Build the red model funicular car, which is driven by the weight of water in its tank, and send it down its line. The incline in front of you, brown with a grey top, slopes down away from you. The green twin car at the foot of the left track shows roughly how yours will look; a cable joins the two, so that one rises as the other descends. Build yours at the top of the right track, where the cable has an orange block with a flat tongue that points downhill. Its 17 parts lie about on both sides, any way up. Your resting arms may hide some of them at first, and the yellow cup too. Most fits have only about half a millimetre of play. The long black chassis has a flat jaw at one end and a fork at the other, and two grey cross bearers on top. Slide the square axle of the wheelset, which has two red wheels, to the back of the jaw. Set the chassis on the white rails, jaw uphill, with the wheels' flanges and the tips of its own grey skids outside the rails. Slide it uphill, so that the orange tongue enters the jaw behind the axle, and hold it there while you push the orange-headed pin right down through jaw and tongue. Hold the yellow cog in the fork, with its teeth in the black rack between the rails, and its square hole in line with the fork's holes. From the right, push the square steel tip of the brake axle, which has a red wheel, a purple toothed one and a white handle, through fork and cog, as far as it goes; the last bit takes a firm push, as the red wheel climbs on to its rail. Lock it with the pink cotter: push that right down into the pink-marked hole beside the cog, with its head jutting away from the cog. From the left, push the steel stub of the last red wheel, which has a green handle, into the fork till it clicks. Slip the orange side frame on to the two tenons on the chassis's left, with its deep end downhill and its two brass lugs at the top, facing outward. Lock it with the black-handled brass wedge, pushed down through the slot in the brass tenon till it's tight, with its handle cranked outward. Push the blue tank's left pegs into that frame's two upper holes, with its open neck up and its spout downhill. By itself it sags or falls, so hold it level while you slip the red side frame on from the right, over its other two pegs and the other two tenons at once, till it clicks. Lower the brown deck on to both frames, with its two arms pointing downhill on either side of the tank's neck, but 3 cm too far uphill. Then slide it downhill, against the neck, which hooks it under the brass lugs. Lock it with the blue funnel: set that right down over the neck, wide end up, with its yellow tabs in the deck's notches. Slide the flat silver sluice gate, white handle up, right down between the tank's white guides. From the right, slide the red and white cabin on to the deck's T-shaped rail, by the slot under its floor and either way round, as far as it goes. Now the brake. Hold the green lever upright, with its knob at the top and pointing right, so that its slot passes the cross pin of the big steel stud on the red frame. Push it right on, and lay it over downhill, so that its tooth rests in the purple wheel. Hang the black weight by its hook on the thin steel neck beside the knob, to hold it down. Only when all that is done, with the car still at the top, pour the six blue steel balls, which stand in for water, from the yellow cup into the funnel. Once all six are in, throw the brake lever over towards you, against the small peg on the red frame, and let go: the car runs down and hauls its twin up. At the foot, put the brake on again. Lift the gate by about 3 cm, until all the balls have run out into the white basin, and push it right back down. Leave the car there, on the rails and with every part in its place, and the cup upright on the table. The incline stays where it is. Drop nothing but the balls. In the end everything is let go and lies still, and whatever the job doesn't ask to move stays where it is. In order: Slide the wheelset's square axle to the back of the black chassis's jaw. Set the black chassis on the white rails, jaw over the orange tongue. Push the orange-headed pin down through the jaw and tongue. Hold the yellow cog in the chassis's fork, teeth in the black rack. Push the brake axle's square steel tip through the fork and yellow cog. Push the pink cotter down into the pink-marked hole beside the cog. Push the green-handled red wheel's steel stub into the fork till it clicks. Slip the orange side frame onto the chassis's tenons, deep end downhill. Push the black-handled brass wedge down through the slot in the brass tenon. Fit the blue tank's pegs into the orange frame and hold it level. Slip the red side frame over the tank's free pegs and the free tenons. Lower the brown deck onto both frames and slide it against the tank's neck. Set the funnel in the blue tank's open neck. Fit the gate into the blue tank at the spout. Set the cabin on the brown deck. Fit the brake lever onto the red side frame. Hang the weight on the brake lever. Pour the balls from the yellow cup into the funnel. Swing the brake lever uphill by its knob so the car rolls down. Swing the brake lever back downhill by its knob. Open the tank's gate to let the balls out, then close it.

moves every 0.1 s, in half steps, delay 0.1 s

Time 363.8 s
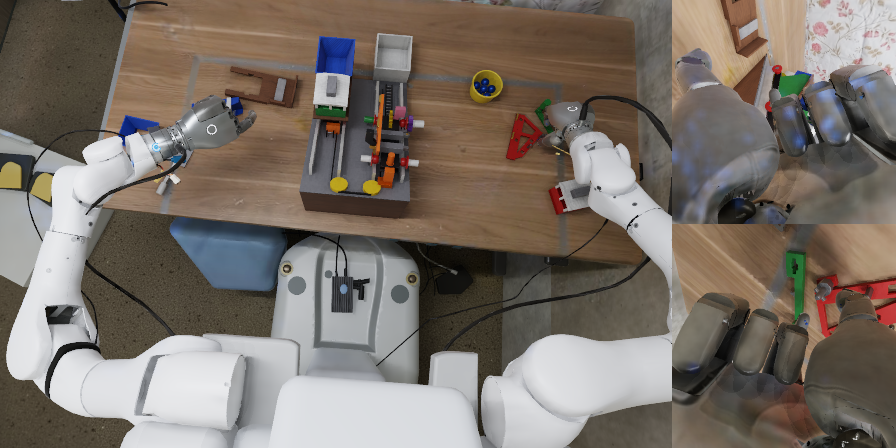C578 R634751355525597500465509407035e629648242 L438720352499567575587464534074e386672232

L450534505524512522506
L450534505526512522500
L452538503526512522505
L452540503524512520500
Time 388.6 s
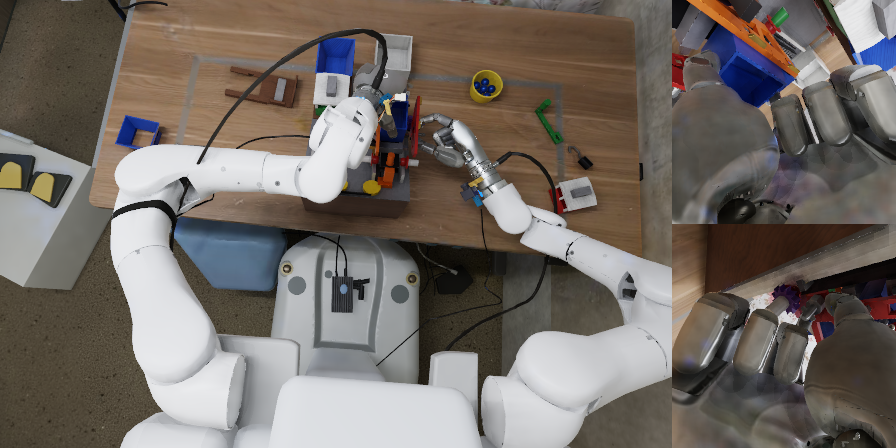C578 R544723344407531519476488404016e624665245 L526702344499600499510502600061e426661295

R488500499
R486500499
R488500499
R488498501
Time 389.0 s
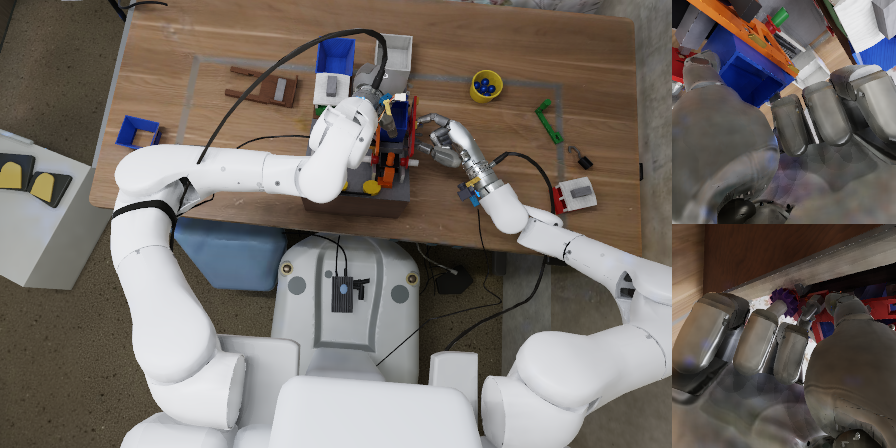C578 R542724344407531519476488404016e623666245 L526702344499600499510502600061e426661295

R484496501
R486496501
R486496501
R496496500
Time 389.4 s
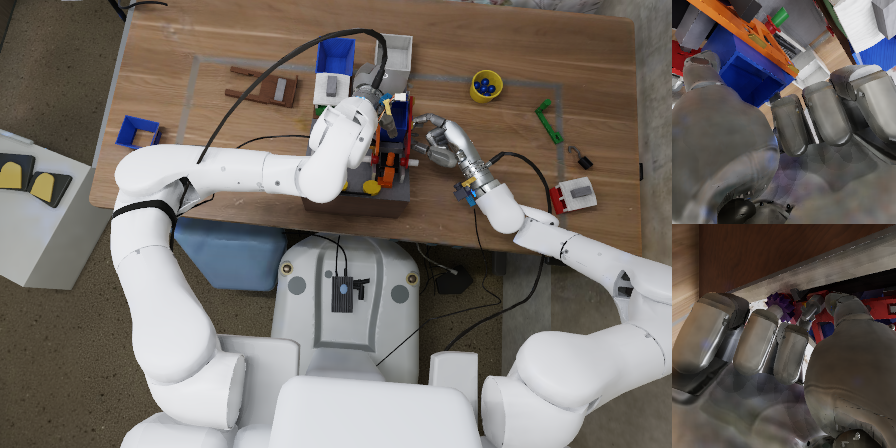C578 R540724344407531519476488404016e623666246 L526702344499600498509502600061e426661295

R498496500
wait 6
R496498500
R492498501498498498490
R488496501
R486494499
R484494498500498502490
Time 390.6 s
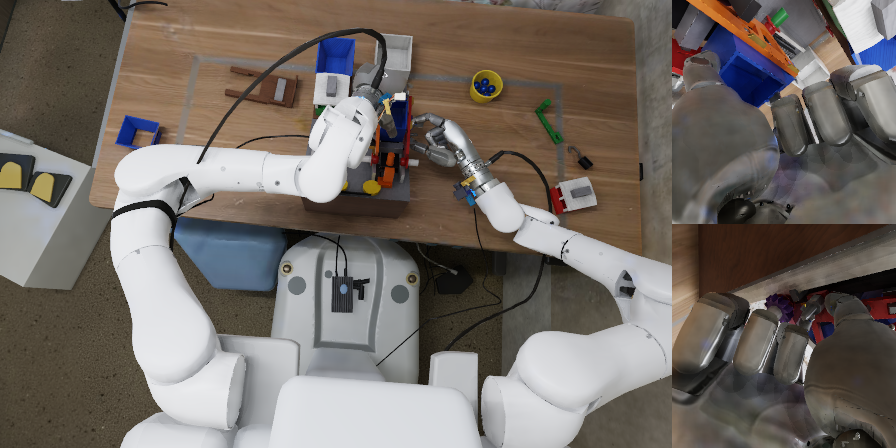C578 R540724344407532519476487404016e623665246 L526702344499600498509502600061e426661295

R479494494500496504490
R480494496
R482494496
R482494496
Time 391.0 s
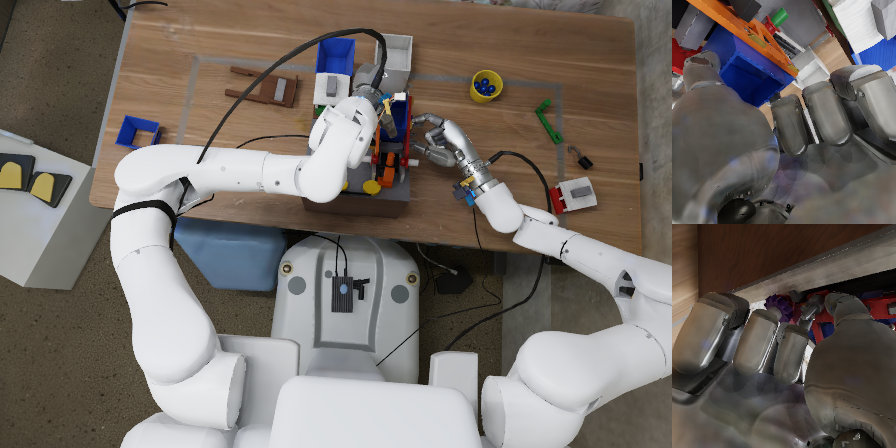C578 R540724344407532519476487404016e623665246 L526702344499600498509502600061e426661295

R482494496
R482494496
R482494496
R482494496
R482494496
R482494496
R484494496
R484494496
R482494496
R482494496
R488494497
R494496499500498500490
R498496498498500500490
R502496500
hold
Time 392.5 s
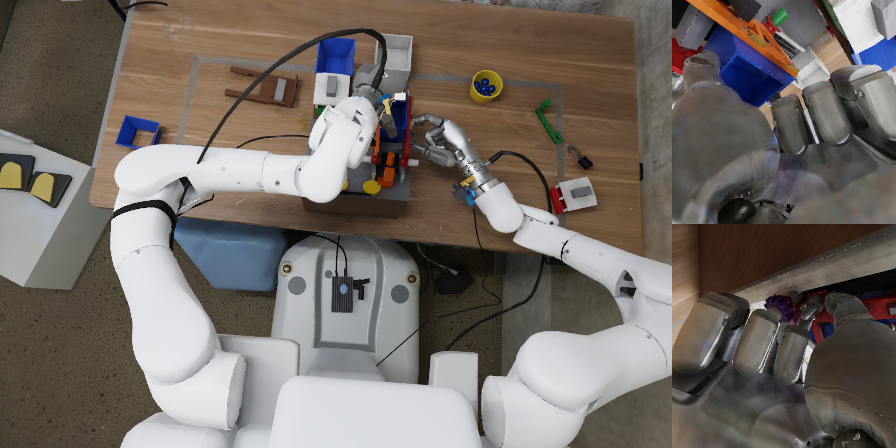C578 R539724344407532519476486404016e623665246 L526702344499600498509502600061e426661295

hold
hold
hold
hold
hold
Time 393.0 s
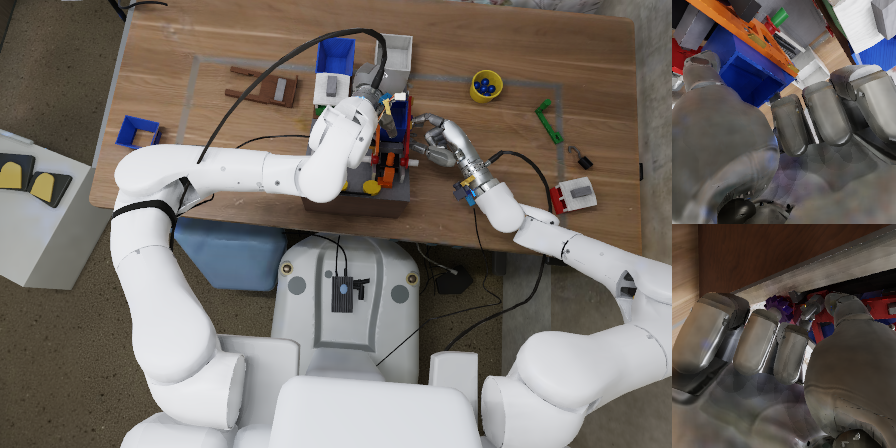C578 R539724344407532518476486404016e624665245 L526702344499600498509502600061e426661295

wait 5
R500496502500500498490
hold
R500496502
R496496502502500498490
R494496501
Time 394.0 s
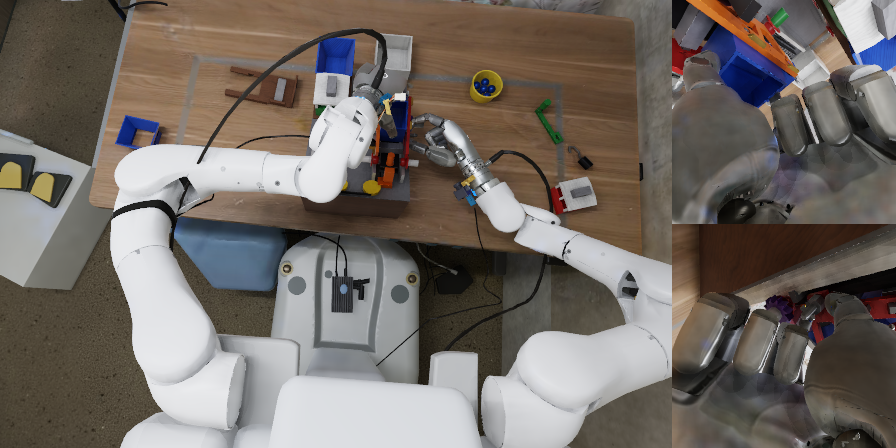C578 R540724344407533518476486404016e624664245 L526702344499600498509502600061e426661295

R488496499502498500490
R482494498502496502490
R484494500
R478494496502494502490
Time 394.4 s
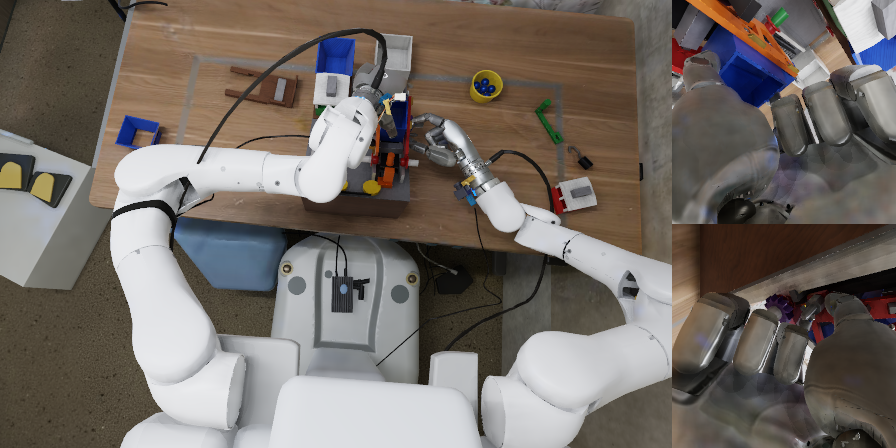C578 R540724344408534518476486404016e624664245 L526702344499600498509502600061e426661295

R473494494502494502490
R475494494502494502490
R475494494502494502490
R477494494
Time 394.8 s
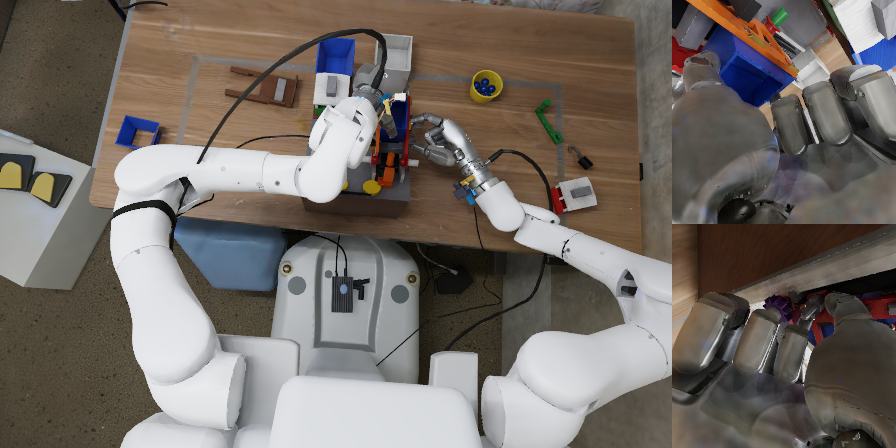C578 R539724344407533517477487404016e624665246 L526702344499600498509502600061e425661295

R479492494
R479492494
R479494494
R479494494
R479492494
R479492494
R479494494
R479494494
R479492494
R479492494
R479494494
R484494496
R490494497500498500490
R496494496
R500496498
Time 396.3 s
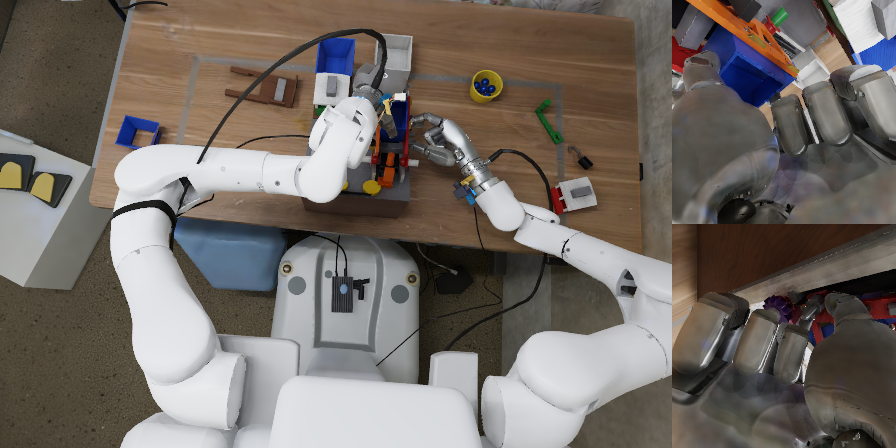C578 R539724344407534517477487404016e624665246 L526702344499600498509502600061e426661295

R504496498500500500490
R508496499
R506498499
hold
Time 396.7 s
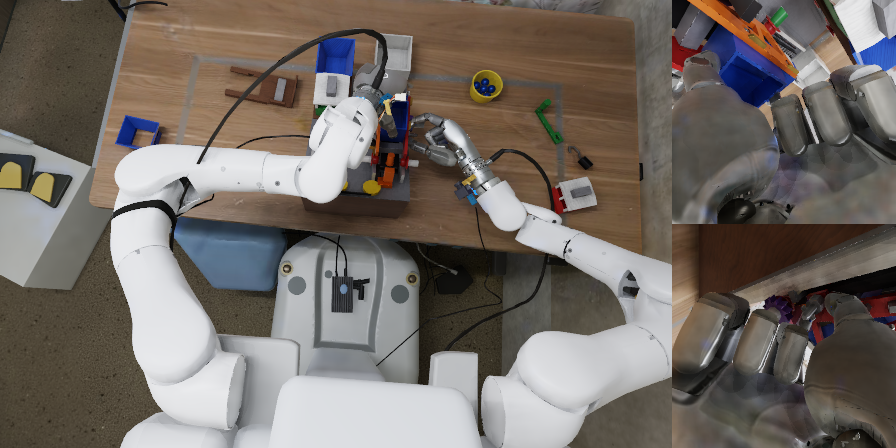C578 R540723343407534517477486404016e624664245 L526702344499600499510502600061e426661295

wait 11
R502498500
R502498500498502500490
R500498500
hold
hold
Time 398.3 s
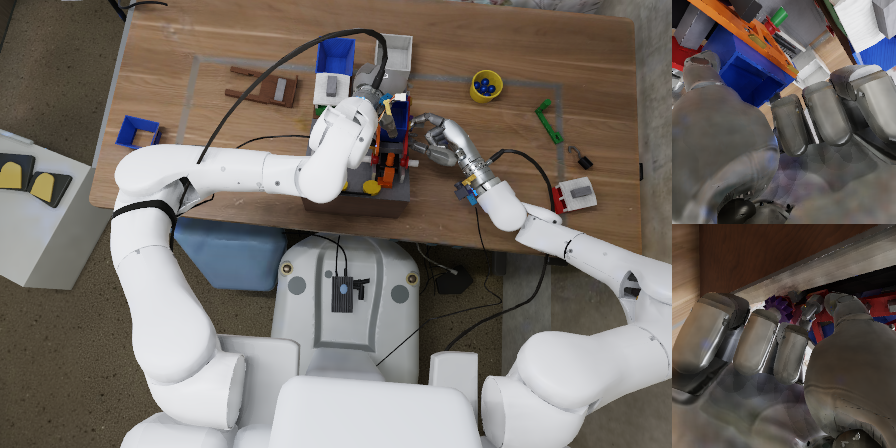C578 R540723343407534517477485404016e624664245 L526702344499600498510502600061e426661295

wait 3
R500498500500500500514
R500498500500500500509
R500498500500500500506
hold
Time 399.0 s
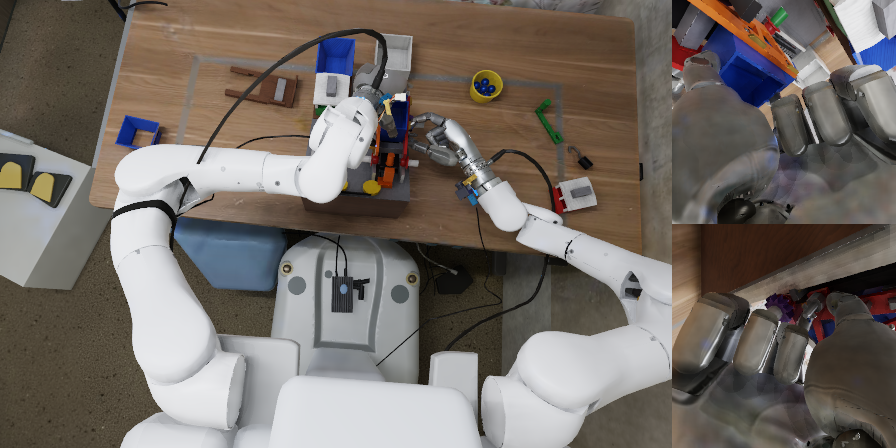C578 R540723344407534518476485404019e624663245 L526702344499600498510502600061e426661295

hold
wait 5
L498500500500498500517
L498500500500498500517
L500500500500500500515
